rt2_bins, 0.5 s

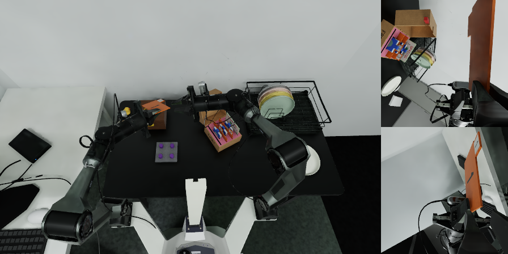R 319 50 423, 13 96 -24, -45 -16 -88, 23. L 305 124 409, 66 -69 -30, 51 13 85, 3. Camera -167 10 1078, 51 -2 -86, -5 -100 -1

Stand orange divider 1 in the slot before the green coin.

0 128 128 128 128 128 128 200 128 128 128 128 129 129 255
